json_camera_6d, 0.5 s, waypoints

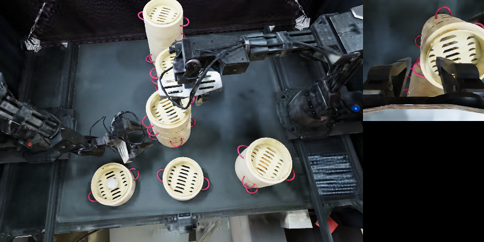R 21 -50 620, 2 34 94, -99 13 -3, 37. L -117 52 774, 80 -10 59, -40 -82 41, 50. Camera 778, -2 -37 -93
{"right": {"position": [0.021, -0.050, 0.620], "rotation": [0.132, 0.933, -0.336, -0.991, 0.131, -0.027], "gripper": 0.037}, "left": {"position": [-0.117, 0.052, 0.774], "rotation": [-0.443, 0.564, 0.697, -0.400, -0.820, 0.409], "gripper": 0.050}}

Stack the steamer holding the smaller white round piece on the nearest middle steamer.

{"right": {"position": [0.050, 0.068, 0.627], "rotation": [0.648, 0.759, 0.063, -0.724, 0.639, -0.259], "gripper": 0.038}, "left": {"position": [-0.175, 0.084, 0.729], "rotation": [-0.372, 0.809, 0.456, -0.562, -0.587, 0.583], "gripper": 0.050}}
